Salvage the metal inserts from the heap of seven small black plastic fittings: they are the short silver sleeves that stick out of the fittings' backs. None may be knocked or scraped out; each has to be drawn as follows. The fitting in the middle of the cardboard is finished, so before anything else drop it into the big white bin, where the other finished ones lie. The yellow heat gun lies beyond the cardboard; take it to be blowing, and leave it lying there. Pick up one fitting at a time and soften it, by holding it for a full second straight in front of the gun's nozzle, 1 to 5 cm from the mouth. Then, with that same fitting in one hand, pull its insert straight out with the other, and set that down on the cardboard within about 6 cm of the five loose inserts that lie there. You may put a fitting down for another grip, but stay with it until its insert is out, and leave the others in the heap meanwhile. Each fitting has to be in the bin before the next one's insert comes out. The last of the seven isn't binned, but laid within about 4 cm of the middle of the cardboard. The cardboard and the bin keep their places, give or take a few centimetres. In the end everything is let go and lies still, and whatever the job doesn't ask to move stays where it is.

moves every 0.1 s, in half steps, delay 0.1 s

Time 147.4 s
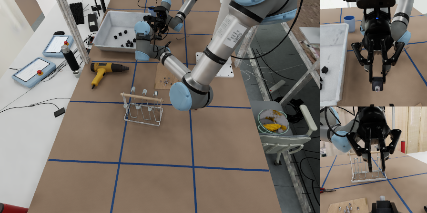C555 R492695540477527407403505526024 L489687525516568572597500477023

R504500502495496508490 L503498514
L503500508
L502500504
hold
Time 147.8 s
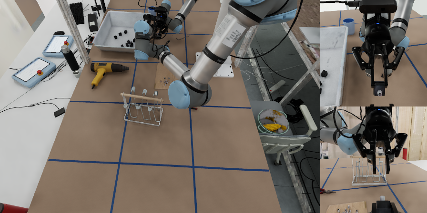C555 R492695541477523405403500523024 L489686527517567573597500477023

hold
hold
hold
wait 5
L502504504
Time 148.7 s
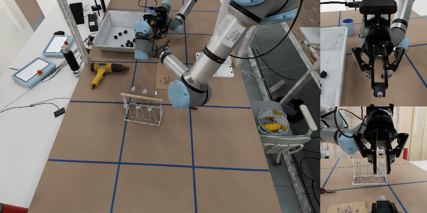C555 R492695541478523405403500523024 L489686527518566573597500476023

L502508506
L508520521500498502500
L509532533
L510542545
L510546551
L510542547
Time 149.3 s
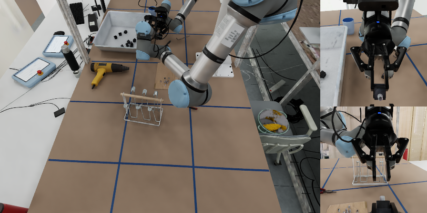C555 R492695541478523405403500523024 L490690530517567573597501477023

L510536541
L507526532
L504518522
L503512516502500502477
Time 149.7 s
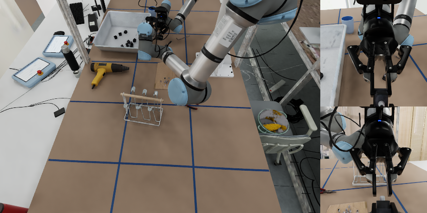C555 R492695541478523405403500523024 L491694535516567573597501477023

L501508510502500502477
L501504506502500502477
L500502504
L500500502500500500489
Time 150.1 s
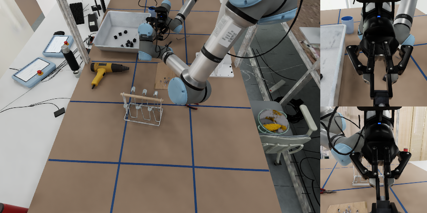C555 R492695541478523405403500523024 L491695536516566573597502477009

L500500502500500500493
L500500502500500500493
L500498500500500500493
hold
L498494494
L497490490
L497484484
L494478478
L495470462498500500493
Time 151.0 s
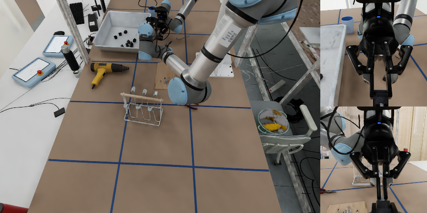C555 R492695541477523405403500523024 L491695536516566573597502477007

L498464450494498501493
R495500506504502496490 L516484424480496502493
R489500513505502494490 L534502407466494503493
R464500547518504480490 L558542381450492502493
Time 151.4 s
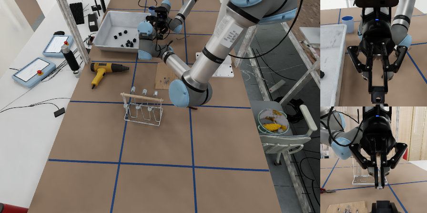C555 R492695541477523405403500523024 L492691531516568571597501478007

R443502581530508469490 L577576361436488505493
R412506622546514454490 L595610347426486506493
R391510654557520443490 L605630337420484507493
R376522677565526438490 L608640330418484509493
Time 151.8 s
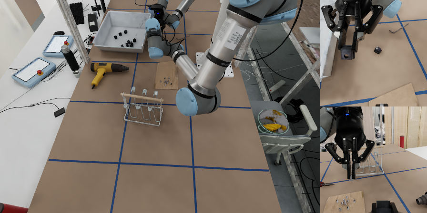C555 R486696549478537409404508526024 L500699516511584554598498483007

R370532692571532434490 L610646326416484509493
R366544700573538436490 L604648333421484511493
R367554704575542437490 L599648341425484512493
R365560704575546441490 L580646373441488511493
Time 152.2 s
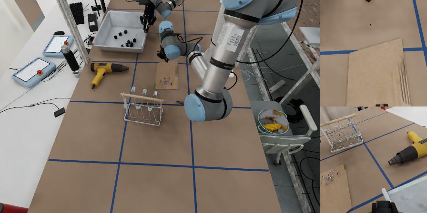C555 R470700571482566427412522542024 L512717497505597524600497491007

R365562702576548445490 L560644403455490508493
R370572696578552449490 L539628437470494505493
R375582689578554453490 L521618460482496504493
R403610657579554459490 L512592475490498501493
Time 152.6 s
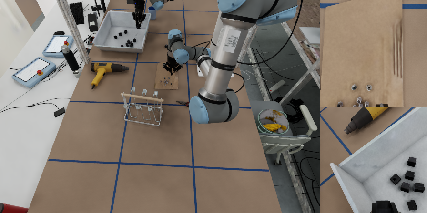C555 R453709595488589456429523566024 L520734485501600503600500495007

R426634625577554465490 L505572486
R455648584566544472490 L501554492
R476656550552534480490 L501540494
R492628525535522487490 L500528496
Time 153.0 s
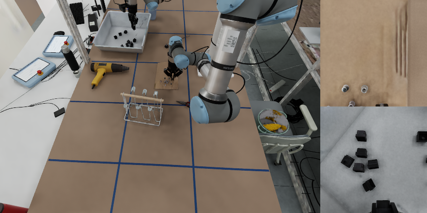C555 R443724611496599488448509585024 L521743483500600500600500496007

R497596512521514492490 L500518496
R500562504512508497490 L500510498
R502536500506504499490 L500506498
R502518498
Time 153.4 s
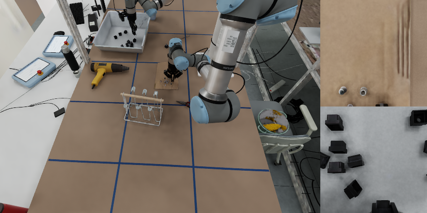C555 R442736614500600499455501589024 L521746483500600500600500496007

R502510498
R502504496
R500502498
R500502498
